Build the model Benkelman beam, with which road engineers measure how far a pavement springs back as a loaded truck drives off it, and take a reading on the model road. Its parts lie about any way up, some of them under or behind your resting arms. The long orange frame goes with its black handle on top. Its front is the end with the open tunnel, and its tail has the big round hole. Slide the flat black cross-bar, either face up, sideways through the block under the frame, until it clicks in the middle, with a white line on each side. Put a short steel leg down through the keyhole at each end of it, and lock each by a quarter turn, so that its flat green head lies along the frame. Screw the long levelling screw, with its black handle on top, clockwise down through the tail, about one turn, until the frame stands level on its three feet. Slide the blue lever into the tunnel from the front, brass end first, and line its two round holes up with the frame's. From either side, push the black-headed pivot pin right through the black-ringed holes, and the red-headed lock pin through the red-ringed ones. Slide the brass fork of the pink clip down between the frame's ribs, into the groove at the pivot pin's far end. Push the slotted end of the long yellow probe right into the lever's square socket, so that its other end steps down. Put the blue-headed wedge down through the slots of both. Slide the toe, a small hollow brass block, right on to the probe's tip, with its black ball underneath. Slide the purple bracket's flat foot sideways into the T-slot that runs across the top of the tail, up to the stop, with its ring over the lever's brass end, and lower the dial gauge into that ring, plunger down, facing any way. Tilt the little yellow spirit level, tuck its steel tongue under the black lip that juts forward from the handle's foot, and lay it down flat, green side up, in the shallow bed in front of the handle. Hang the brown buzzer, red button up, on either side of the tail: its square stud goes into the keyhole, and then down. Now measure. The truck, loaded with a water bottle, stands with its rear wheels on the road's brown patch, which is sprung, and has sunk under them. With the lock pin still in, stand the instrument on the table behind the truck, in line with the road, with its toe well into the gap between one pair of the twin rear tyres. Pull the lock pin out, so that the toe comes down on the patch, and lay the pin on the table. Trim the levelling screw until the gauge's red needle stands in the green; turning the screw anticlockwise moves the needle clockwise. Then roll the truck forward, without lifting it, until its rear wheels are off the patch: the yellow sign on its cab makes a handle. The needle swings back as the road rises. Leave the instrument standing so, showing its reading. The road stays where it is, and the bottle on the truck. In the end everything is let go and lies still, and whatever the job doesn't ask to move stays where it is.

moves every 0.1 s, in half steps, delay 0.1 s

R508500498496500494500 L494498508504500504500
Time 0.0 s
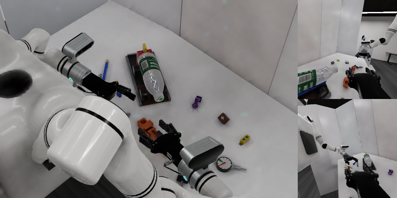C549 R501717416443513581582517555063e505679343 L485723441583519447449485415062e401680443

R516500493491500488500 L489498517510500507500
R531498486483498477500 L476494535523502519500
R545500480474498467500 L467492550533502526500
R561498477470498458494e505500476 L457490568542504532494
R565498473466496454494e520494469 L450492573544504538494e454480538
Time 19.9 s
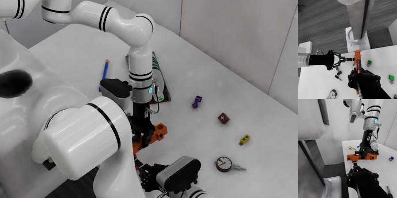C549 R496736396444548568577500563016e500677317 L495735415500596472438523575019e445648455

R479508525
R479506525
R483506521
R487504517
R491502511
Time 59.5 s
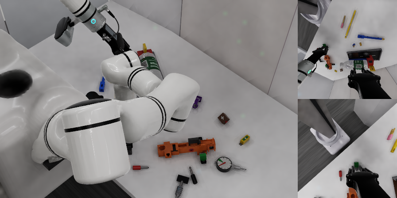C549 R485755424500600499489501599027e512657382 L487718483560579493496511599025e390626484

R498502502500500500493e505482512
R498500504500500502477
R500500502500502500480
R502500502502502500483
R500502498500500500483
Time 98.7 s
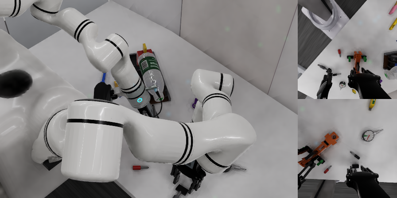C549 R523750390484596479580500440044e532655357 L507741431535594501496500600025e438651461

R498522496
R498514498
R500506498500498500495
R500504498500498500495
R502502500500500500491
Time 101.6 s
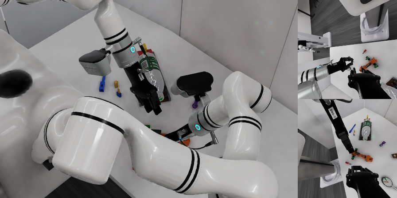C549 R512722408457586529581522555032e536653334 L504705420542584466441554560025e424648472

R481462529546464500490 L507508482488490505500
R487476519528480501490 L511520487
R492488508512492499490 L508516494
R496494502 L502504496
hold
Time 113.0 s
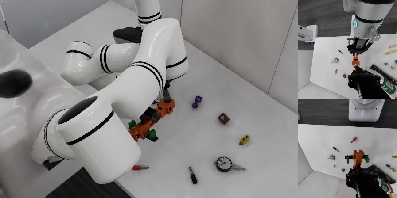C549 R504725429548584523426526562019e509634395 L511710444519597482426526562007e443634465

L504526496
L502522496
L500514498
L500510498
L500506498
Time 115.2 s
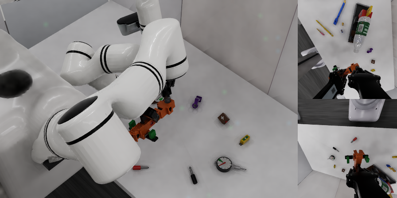C549 R504725429548584523426526562019e509634395 L512716444519596480593490536007e444635463

L502500498517592483493
L502502498517590483493
L500500498517592485493
L502500498517592485493
L502500500517590483493e507506490
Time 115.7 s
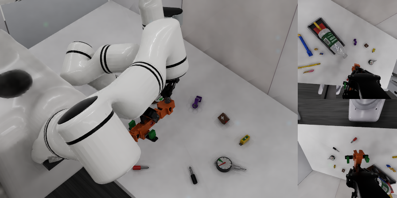C549 R504725429548585522426526562019e509634395 L512716444516597480583476449007e446634462

L500500500517592483493e504508494
L500502498517592483493
L500502498517590483493
L500502498517592483493
L500500500519592483493
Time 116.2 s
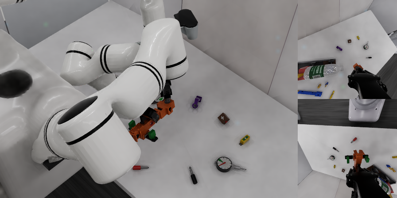C549 R504725429548585522426526562019e509634395 L513717443516597482508481402007e447635460

L500500500519592483493
L500500500517592483493
L500500502517592483493
L500500502517590483493
L500500502517590483493
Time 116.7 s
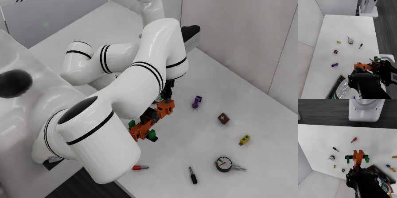C549 R504725429548585523426526562019e509634395 L513717443517597484427501432007e446634461

L500502502517592483493
L500502500517592483493
L500502502517590483493
L500502502517590483493
L500502502517592483493
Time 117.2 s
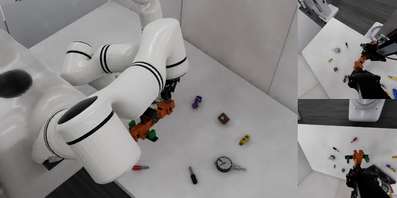C549 R504725429548585522426526562019e509634395 L512717443518597484402519506007e445634462

L500500502515574485493
L500500502511556487493e492510504
L500500502506530494493e496510502
hold
hold
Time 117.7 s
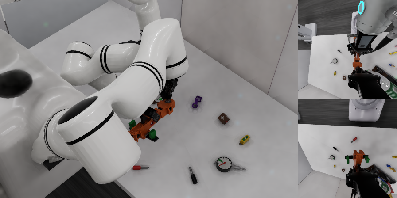C549 R504725429549584523426526562019e509634395 L512718443520597484426526562007e444636463

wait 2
L500500502500500500514
hold
L500498500
L500496500500500500494
L498490500500500500492
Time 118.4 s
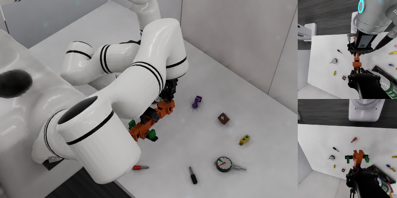C549 R504725429548584523426526562019e509634395 L512718443520597484426525562020e444636463

L498484502500500500495
L496470504
L494458506
L494462506
L496472506
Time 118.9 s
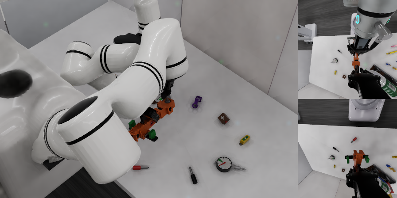C549 R504725429548584523426526562019e510634395 L511712444519597484426525562013e443633465

R507494490 L496476504
R515490479498504500490 L496474504
R542478456498512500490e543502474 L490466507500492500500
R557468437500516500490e560500461 L485458511500484500500
R578460422500522498490 L475480517502456502500
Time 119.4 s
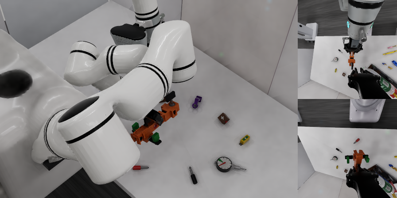C549 R508722423549585520428526565019e515633392 L509705445520597485423525559013e441630467

R584456418500524500490 L463506526504428504500
R590460425500526498490 L455528528506416504500
R591466435500528498490 L455534528506408504500
R587472449500532500490e555486435 L453538526506406502505
R586476457500532500490e547488435 L453538524506408498505
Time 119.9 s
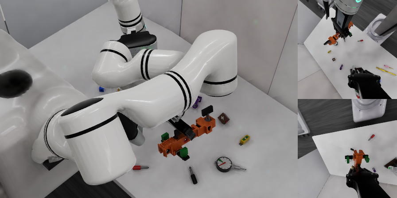C549 R528712405552585510444526579019e531628379 L499709451521598504403522491013e435632472

R579486476500532500490 L451538523506408492505
R572494490500532500490 L451538523505408490500
R557504517502530500490 L451540521507410486500
R548512532500528500490 L453540520507408482500
R528514535500518500490 L451540519507410476500
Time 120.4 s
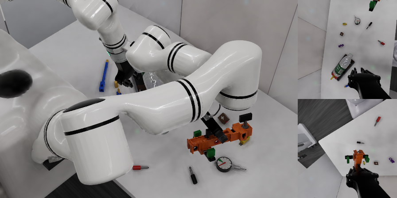C549 R547710403553584495468526591019e537626371 L488718458518595527449532420019e433642470

R513512525500512502490 L451538521509410472500
R503508512 L451540517508414470506
R496502506 L453540516510414465506
R494502502 L451540517510414459506
R496500502 L451540515512416457500e480546469
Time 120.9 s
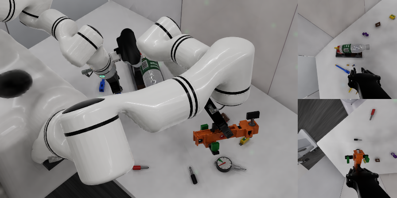C549 R551712407552585491475526593019e535627374 L476727465514586549536541416024e428659462

L451538517512420453500e483534475
L455536522513424451500
L451538523513424449500
L451540519513424449500e486530467
L465542524510446463500e501508488
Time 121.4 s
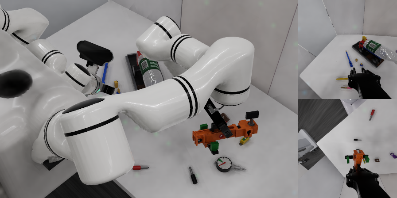C549 R550712408552585491475526593019e535627374 L464737470508574567595514474026e421670453

L484540533507472480500
L494532530503486490500
L495524522
L499512512e515484513
L498504506e515484513
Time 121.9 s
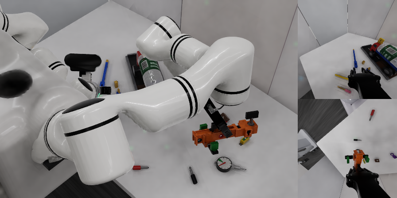C549 R550712408552585491475526593019e535627374 L460745476504571571600500495026e421672452

L502498506
hold
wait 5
L498506506
L499514514
L499524524
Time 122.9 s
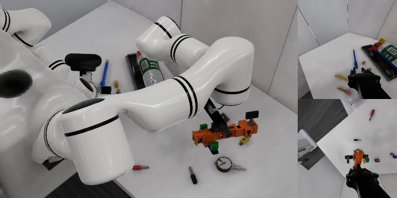C549 R550712408552585491475526593019e535627374 L460746478504571571600500494026e423670454

L500530530e519480515
L499526526e523476517
L503518526
L503512514
L500508508
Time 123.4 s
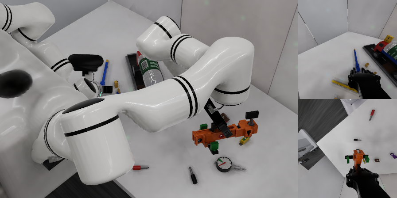C549 R550712408552585491475526593019e535627374 L461752484504570571600500495026e425667456

L498506504500502502495
L498504502500502502495
L498502500500500500491
L498502500500500500493e508494502
L498502500500500500480e508494502
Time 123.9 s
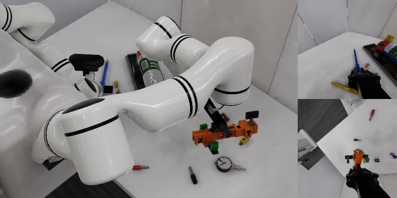C549 R550712408552585491475526593019e535627374 L461753485504570571600501494018e425667456

L500500502500500500483
L500500502500500500486
L498500500500500500486
L500500500500500500486
hold
hold
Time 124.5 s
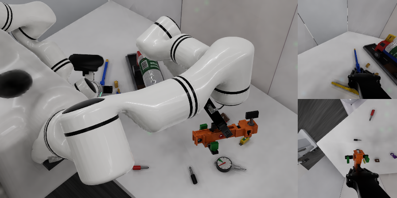C549 R550712408552585491475526593019e535627374 L460753485504571571600501494015e425666457

hold
hold
L500492500
L500484500
L500462498498502502490
L500446494494506504490
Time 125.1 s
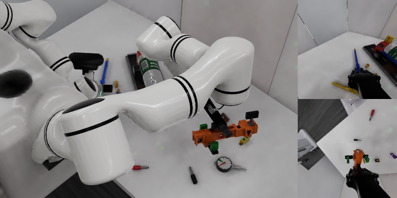C549 R550712408552585491475526593019e535627374 L460751484504571570600501493015e425664459

L501438484485522511490
L499436474475534519490
L498438470471542524490
L500442466467548524490
L502454460467552518490e455428554
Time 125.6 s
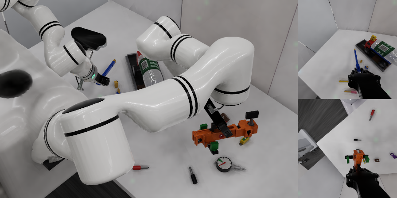C549 R550712408552585491475526593019e535627374 L461737476509585552592512464015e421651472

L502460462471550512490e448436545
L496478456474550503490
L500486456478550497490
R504498504502504500490 L496494456480550493490
R509494510504508498490 L498498456482552491490
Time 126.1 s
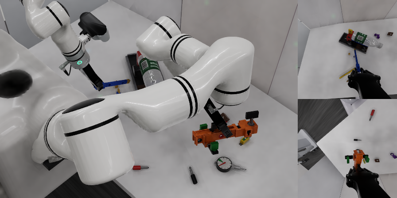C549 R550712408552585490475526593019e535627374 L462730464523595522562503422015e408636481

R513490519508518498490 L496508456487550487490
R513488527512526499490 L500512454489550481490
R496506530514530499490 L498522452493552474490
R477526527514530499490 L500530456496550470490
R455548526514528499490 L498546454504550466490
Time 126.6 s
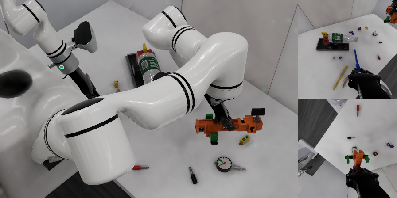C549 R552712413551585487496517598019e532629378 L462733451543590497516489402015e389634482

R447558525514528497490 L502552452508552460490e405572451
R431572522512524499490 L499556446506546462490e421578442
R425580518512524499490 L507552452504538464490
R417586512510520499490 L522534459503526476490
R414588508508516500490 L532516466501512486490
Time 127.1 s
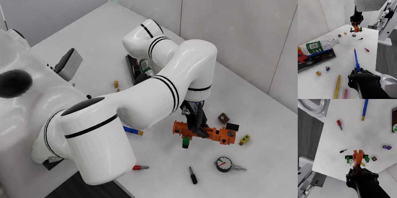C549 R537728417549586484523505597019e520640386 L463746441565574481473499404015e373648472

R428580506506512502490e437556513 L533502478500506492490
R444570505506508500490 L521500489
R468554502504506500490 L512498495
R480542501 L504500496
R496526500
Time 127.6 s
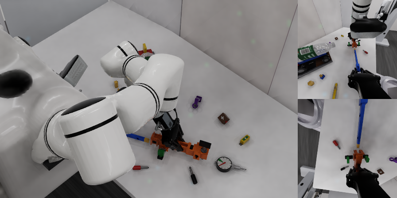C549 R524745419547587484532501595019e507651389 L468747438567571478469500405015e375652470

R498518500
R500508500
hold
hold
hold
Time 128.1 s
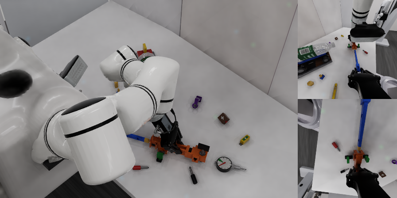C549 R523748418547587484531501595019e505653389 L468747437567570478469500405015e375653470

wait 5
L500498500
L500498498500498502490
L504498498
L508496498
L514498495
L516498493e502512494
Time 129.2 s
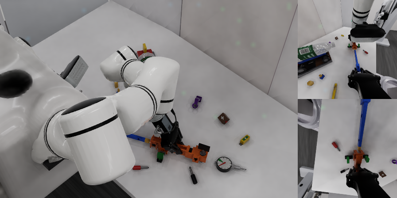C549 R523748418547587484531500595019e505653389 L469747437567571479470500405015e376653470

L520498493e504514492
L520500491496496500490
L526500491
L530500490
L533498488
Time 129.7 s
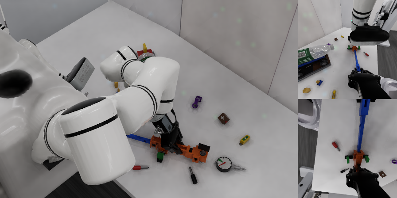C549 R523748418547587484531500595019e505653389 L474747435567571479469500405015e378656469

L533500488
L533500488
L533498488
L533498488
L534500490
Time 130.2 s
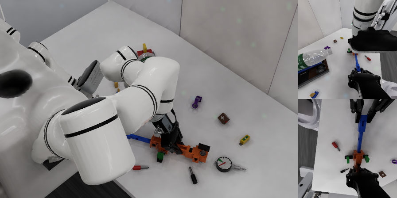C549 R523748418547587484531500595019e505653389 L482747433567571479469500405015e384660469

L534500490
L533498488
L531498488
L531498488
L526500491
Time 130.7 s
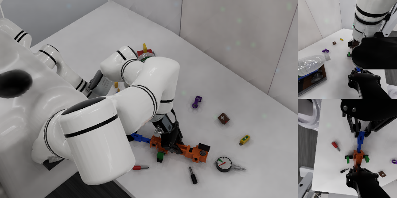C549 R523748418547587484531500595019e505653389 L490747430567571479469500405015e391663468

L522498493
L514500495
L510498495e504508492
L504500498
hold
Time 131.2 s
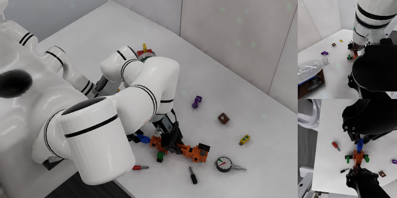C549 R523748418547587484531500595019e505653389 L494747429568570478469501405015e394664467

hold
hold
R500500500500500500514
hold
R500500500500500500505
R498500500500500500495
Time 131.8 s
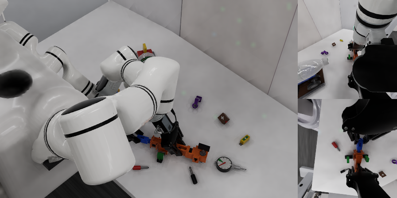C549 R523748418547587484531500595029e505652389 L494747429567571479469500405015e394665467

R496492502500500500495
R492486502e503482510
R498474502e513474509
R504466504
R512474493
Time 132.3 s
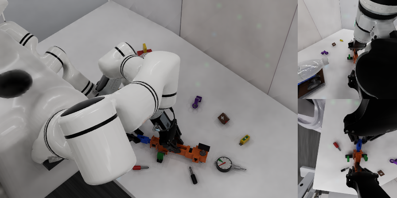C549 R522744419547587484531501595025e507650390 L494747429567571479469500405015e394665467

R511486485502504502500
R515490471502506502500
R520486465504508502500
R522484461504508502500
R528484458504510502500
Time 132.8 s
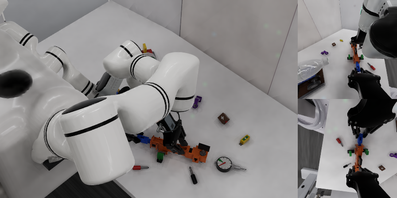C549 R525740413545588485535498594025e516647385 L494747429567571479469500405015e394665467

R531480446506512504500
R537474436508514506500
R544470428510518505500
R546470422510522505500
R547470411513528509500
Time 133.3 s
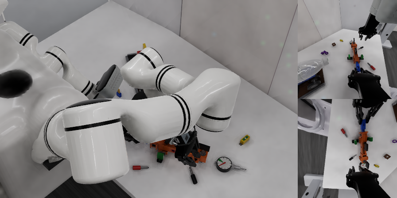C549 R531735401540591487544494590025e530645373 L494747429567571479469500405015e394665467

R549470405517534513500
R546486414525556521500
R538502424530576529500
R511528477524570529500
R483548523515560525500
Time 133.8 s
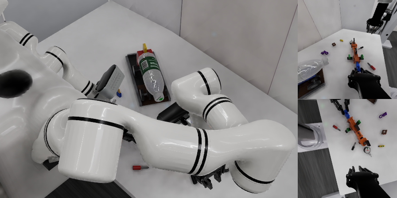C549 R542731381518598493581489557025e542639339 L494747429567571479469500405015e394665467

R452560573515544523500e476568531
R444564585511534519500e469574554
R451550569507522514500
R466530548504512508500
R483514525502506504500
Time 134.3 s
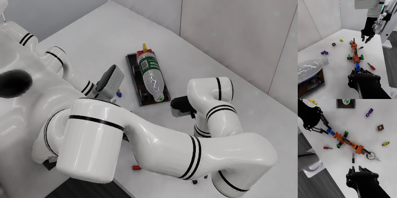C549 R534743395501600499597499525025e538650343 L494747429567571479469500405015e394665467

R491504513
R496500506
R496500504
R496500504
R496500504
hold
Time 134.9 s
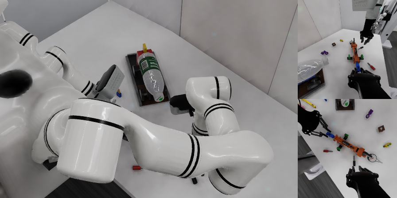C549 R532744397500600499597500524025e537651345 L494747429567571479469500405015e394665467

hold
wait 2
R500510500
R500520500
R500534498
R500542496
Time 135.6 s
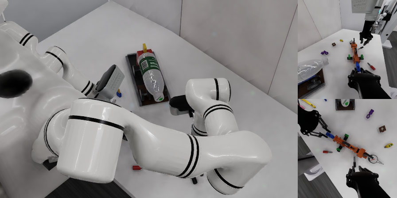C549 R532747398500600500597500524025e536653345 L494747429567571479469500405015e394665467

R498540496
R498534496
R500522498
R500514496
R500508498500500500493
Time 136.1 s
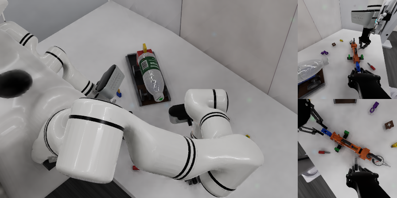C549 R532754397500600500597500524025e534656346 L494747429567571479469500405015e394665467

R500506496500500500494
R502504496500498500490
R502504496498498500493
R502502496498500500483
R498500498500500500486
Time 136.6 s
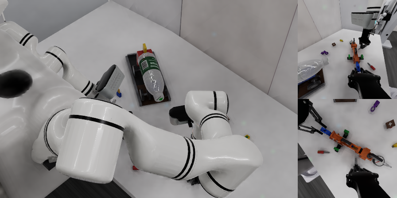C549 R532756397500600500597500524012e534656346 L494747429567571479469500405015e394665467

R500500498500500500489
R504502496498500498489
R504502498500500498489
hold
hold
